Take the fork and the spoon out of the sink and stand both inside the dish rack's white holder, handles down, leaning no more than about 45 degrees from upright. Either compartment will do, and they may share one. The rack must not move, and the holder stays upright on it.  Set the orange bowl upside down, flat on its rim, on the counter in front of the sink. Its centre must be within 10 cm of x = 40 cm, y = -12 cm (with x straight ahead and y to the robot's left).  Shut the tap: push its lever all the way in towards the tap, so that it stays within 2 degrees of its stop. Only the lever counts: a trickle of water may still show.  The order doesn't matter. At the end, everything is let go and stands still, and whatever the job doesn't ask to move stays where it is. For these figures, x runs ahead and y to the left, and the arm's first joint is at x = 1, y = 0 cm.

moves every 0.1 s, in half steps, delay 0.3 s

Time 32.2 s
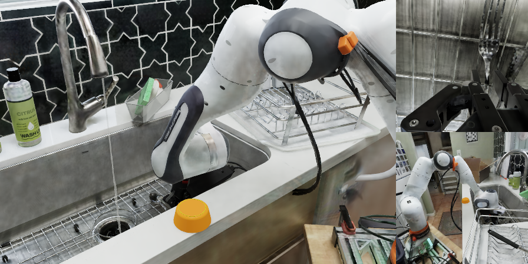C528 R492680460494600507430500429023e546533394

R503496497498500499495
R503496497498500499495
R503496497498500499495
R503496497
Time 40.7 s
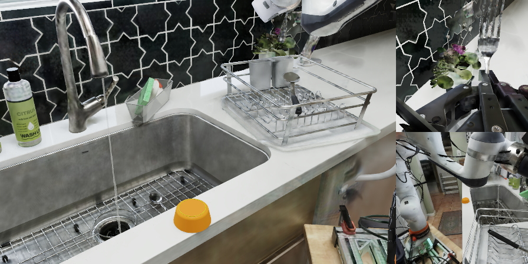C528 R573552551526536590595508470005e598506389

R503528559515490497495
R494534546517490498495
R490544535520486498495
R490556525516490500495
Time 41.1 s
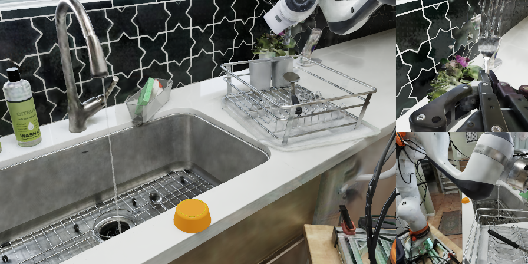C528 R579558560518526595597508479005e590509397

R491558518512496502495
R490554515512500502495
R490556510512500502495
R492572501506500502495
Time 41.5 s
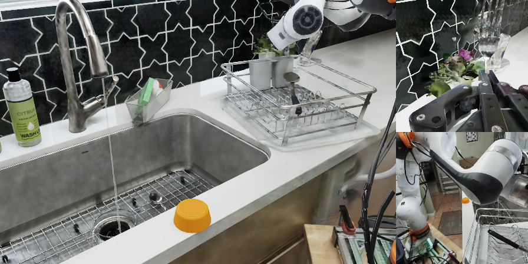C528 R579567563513522597599507485005e586512402

R493584497
R496564499
R496530505508500499495
R495512506510500500495
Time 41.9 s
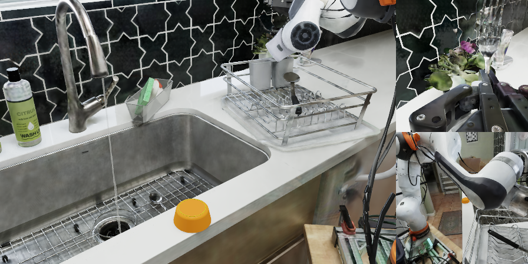C528 R578576563512520597599508486005e584514404

R497502507512500502495
R495502506512500502495
R495502506512500502495
R495504506510500500495
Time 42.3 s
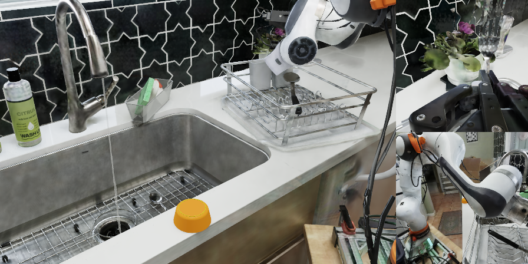C528 R578585562513522597599507485005e582515406

R495504506510498500495
R495504506510498500495
R495500509510498500495
R495494509509500502495
